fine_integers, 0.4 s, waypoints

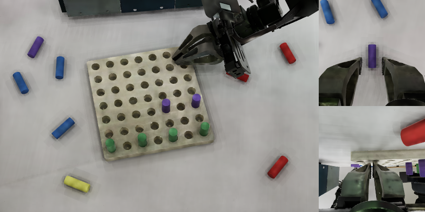R 401 -31 28, -17 82 -55, -98 -18 3, 2. L 439 345 28, -47 -10 -87, -19 98 -1, 30. Camera -1 5 702, 42 0 -91, 0 -100 0
40126,-3093,2776,-17895,15084,9931,166,43887,34530,2793,2455,-26264,760,3026

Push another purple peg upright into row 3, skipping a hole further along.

39605,-3085,1390,-18231,15286,9772,69,43490,34442,1018,2474,-26142,685,0
